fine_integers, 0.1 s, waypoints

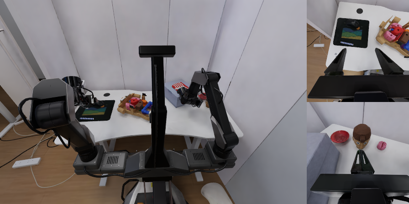R 411 -369 80, 40 -85 -35, -91 -42 -1, 0. L 235 381 224, 75 11 -66, 15 -99 1, 81. Camera -367 25 673, 79 -2 -61, -3 -100 0
41082,-36903,7952,18325,-11788,12761,0,23481,38115,22376,-27987,-2169,-12773,8117

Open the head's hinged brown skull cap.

41072,-37951,7213,18285,-11688,12585,0,23489,38181,22426,-27978,-2191,-12814,8232
